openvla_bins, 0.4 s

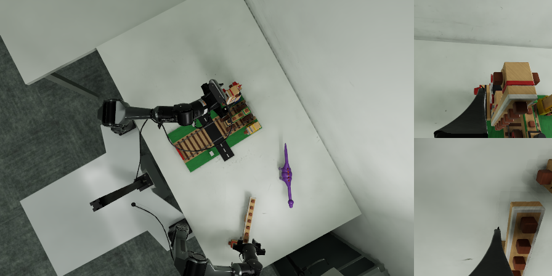R 189 487 1241, 4 -14 99, -98 -18 1, 54. L 75 -169 1032, 69 -40 60, 53 85 -4, 79. Camera 1331, 0 -4 -100

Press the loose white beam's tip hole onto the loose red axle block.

126 128 141 128 128 128 139 128 128 128 128 128 128 205
